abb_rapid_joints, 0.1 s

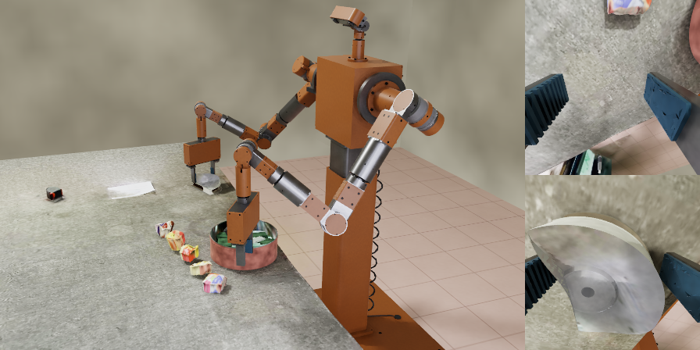R joints 120 -57 -80 -84 26 120 56, 399 -560 43, 0 0 -100, -94 -34 0, 88. L joints -126 -85 114 -98 -22 128 4, 509 340 140, -1 0 -100, -58 -82 0, 65. Camera 941 1680 888, -32 -88 -34, -94 34 0
T_ROB_R: MoveAbsJ [120.2,-56.9,-79.6,-84.0,25.6,120.4,56.2], vmax, fine, tool0;
T_ROB_R: g_MoveTo 87.9;
T_ROB_L: MoveAbsJ [-125.6,-85.4,113.9,-98.0,-22.2,128.2,3.6], vmax, fine, tool0;
T_ROB_L: g_MoveTo 65.0;

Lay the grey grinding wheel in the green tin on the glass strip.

T_ROB_R: MoveAbsJ [120.0,-57.1,-79.5,-84.0,25.5,120.1,56.4], vmax, fine, tool0;
T_ROB_R: g_MoveTo 88.0;
T_ROB_L: g_MoveTo 65.8;
